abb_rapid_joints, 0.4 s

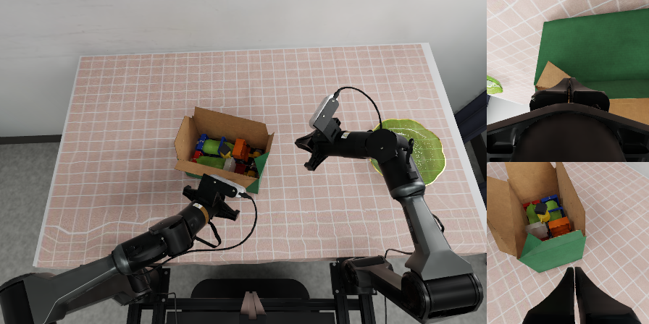R joints 6 74 -66 39 58 -63, 305 -142 249, 38 58 -72, 83 -56 -1, 0. L joints -62 66 -47 31 39 -52, 205 59 191, 57 -37 -73, 50 87 -5, 0. Camera -6 1 915, 37 0 -93, -4 -100 -2
T_ROB_R: MoveAbsJ [6.5,74.5,-65.6,38.8,58.1,-62.5], vmax, fine, tool0;
T_ROB_R: g_MoveTo 0.0;
T_ROB_L: MoveAbsJ [-61.7,65.9,-46.6,31.1,39.4,-52.3], vmax, fine, tool0;
T_ROB_L: g_MoveTo 0.0;

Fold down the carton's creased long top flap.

T_ROB_L: MoveAbsJ [-54.1,60.9,-43.2,28.7,41.3,-47.2], vmax, fine, tool0;
